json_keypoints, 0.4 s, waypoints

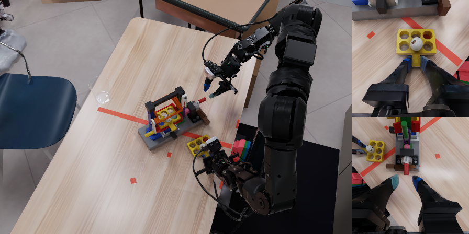R 219 -133 107, 43 49 -76, 77 -64 2, 31. L 162 72 16, 54 -56 -63, -72 -70 0, 17. Camera 99 646 1151, 16 -52 -84, -95 -30 0
{"right": {"points": [167.1, -192.5, 198.1, 199.2, -117.1, 106.9, 237.9, -149.7, 107.6]}, "left": {"points": [96.9, 138.2, 92.0, 148.2, 58.5, 16.0, 174.9, 84.6, 15.9]}}

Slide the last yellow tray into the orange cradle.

{"right": {"points": [167.1, -192.3, 198.1, 199.3, -117.0, 106.9, 237.8, -149.4, 107.7]}, "left": {"points": [161.1, 158.3, 231.3, 225.8, 87.5, 158.4, 238.8, 102.7, 158.0]}}
